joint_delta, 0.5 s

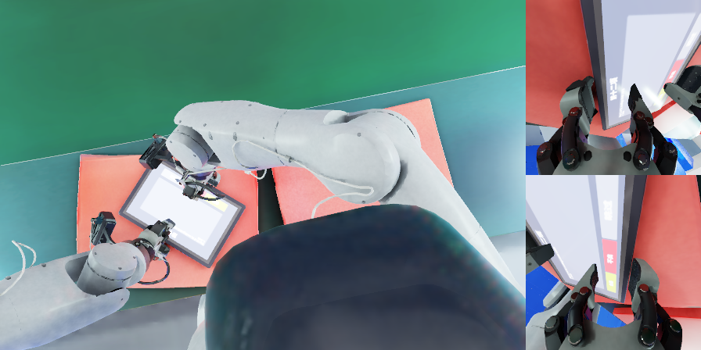R joints -167 111 131 -58 60 3 51, 322 148 41, -24 19 -95, 72 -62 -31, 45. L joints 150 22 -104 -135 -84 15 27, 238 242 42, 28 -23 -93, 71 -60 36, 45. Camera 188 27 958, 15 -3 -99, -19 -98 0

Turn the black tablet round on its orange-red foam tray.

R502500508497503496502499 L492493504497507498497499
